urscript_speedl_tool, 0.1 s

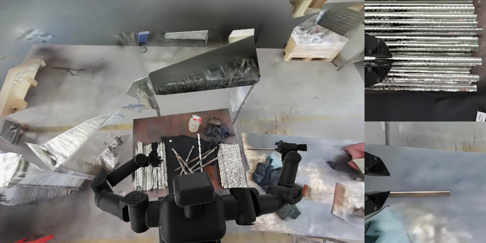R 758 1252 347, 25 92 29, -2 31 -95, 26. L -194 1302 240, -1 100 9, 99 0 12, 14. Camera 1336, 0 91 42, 100 0 0

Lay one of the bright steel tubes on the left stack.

speedl(in_tool([-0.154, 0.057, -0.075, -0.05, -0.08, -0.53]), a=5) # right
rq_move(190) # right
speedl(in_tool([0.000, 0.000, 0.000, 0.00, 0.00, 0.00]), a=5) # left
rq_move(186) # left
